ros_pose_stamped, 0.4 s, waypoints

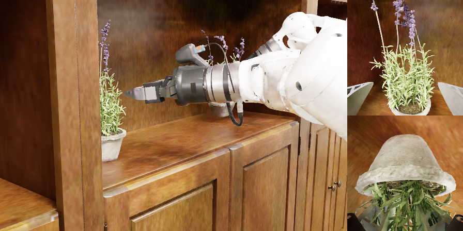R 629 -234 100, 70 36 -62, -66 66 -36, 21. L 532 225 158, 94 33 -12, 33 -94 1, 85. Camera -91 884 284, 61 -76 -19, -78 -63 0
right_pose: {position: {x: 0.6295, y: -0.2336, z: 0.1003}, orientation: {x: -0.412, y: 0.801, z: 0.001, w: 0.434}}
right_gripper: {position: 0.0211}
left_pose: {position: {x: 0.5315, y: 0.2249, z: 0.1575}, orientation: {x: -0.738, y: -0.129, z: -0.654, w: 0.107}}
left_gripper: {position: 0.0854}

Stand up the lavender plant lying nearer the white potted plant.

right_pose: {position: {x: 0.6251, y: -0.2274, z: 0.0990}, orientation: {x: -0.288, y: 0.847, z: 0.077, w: 0.441}}
right_gripper: {position: 0.0000}
left_pose: {position: {x: 0.5315, y: 0.2249, z: 0.1574}, orientation: {x: -0.739, y: -0.129, z: -0.652, w: 0.110}}
left_gripper: {position: 0.0866}
